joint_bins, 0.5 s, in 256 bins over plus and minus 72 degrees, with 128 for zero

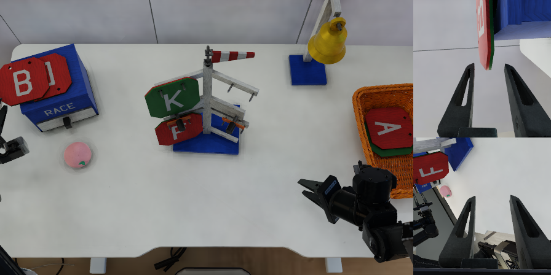R joints 9 100 -14 -40 32 69, 277 -203 103, 51 60 -61, -48 -40 -78, 36. L joints 34 137 -48 -79 -47 97, 473 506 138, 97 -22 -11, -10 2 -99, 33. Camera 39 25 1035, 36 0 -93, -1 -100 0

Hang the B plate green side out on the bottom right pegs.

128 128 128 128 128 128 96 123 131 118 134 133 126 85
